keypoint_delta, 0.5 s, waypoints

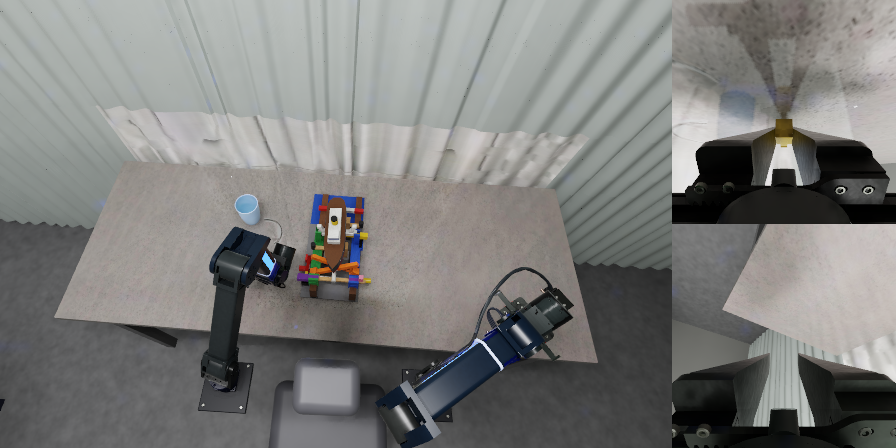R 450 858 203, 52 80 30, -51 1 86, 27. L -266 1150 467, -51 71 48, -69 -1 -72, 15. Camera 1173, 0 88 47, 100 0 0

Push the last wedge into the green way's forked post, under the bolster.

R500500500502500496497500504 L478434527537529489523537454
